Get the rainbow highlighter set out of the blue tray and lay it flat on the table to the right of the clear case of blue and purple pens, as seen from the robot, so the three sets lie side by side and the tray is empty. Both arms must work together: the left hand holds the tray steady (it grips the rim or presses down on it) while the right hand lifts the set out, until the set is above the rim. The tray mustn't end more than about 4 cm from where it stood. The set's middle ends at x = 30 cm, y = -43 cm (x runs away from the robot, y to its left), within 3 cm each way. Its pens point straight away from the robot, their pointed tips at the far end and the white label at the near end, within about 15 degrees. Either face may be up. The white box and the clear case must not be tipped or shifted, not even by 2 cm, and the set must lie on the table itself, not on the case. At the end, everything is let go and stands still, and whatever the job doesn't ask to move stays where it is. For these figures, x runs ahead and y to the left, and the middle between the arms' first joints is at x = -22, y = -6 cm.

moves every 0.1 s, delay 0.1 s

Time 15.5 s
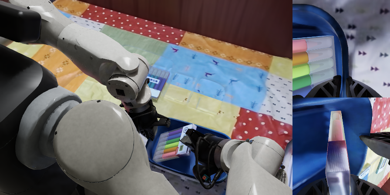C552 R525686354452566557434429527017e526612249 L502696363519598492409521535004e422621409

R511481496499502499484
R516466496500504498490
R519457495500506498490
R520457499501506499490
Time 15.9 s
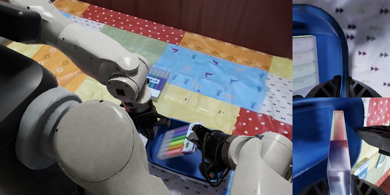C552 R530674352456568559435430531012e524610247 L502696363519598492409521535004e422621409

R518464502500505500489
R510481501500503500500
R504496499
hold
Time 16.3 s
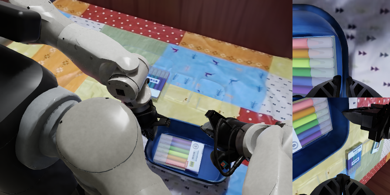C552 R535664353458567561437430534000e523605245 L502696363519598492409521535004e422621409

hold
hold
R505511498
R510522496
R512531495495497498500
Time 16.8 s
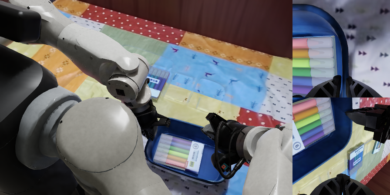C552 R536669352459567561437430533000e524605247 L502696363519598492409521535004e422621409

R512533495491494497500e518511516
R509524497493495498500e513511512
R509523499493495497500
R509530497490492496500
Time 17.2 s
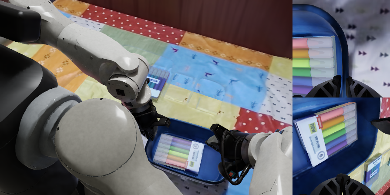C552 R540680350457575550431437536000e530607252 L502696363519598492409521535004e422621409

R506524498492494497500
R505525497491494497500
R504531497489491495500
R502533498487489494500
